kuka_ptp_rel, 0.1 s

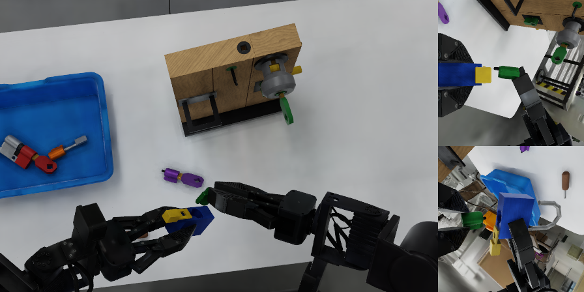R joints -46 -55 98 -111 81 14 -7, 353 26 269, 42 87 -26, -43 44 79, 20. L joints -11 65 -56 -108 51 0 -24, 314 90 218, 25 -86 -45, -86 -41 31, 28. Camera 233 38 1178, 22 -2 -98, -11 -99 0

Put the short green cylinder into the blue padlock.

R: PTP_REL {A1 0.30, A2 0.35, A3 0.14, A4 0.21, A5 0.28, A6 0.33, A7 0.09}
R: GRIP(0.0)
L: GRIP(0.0)
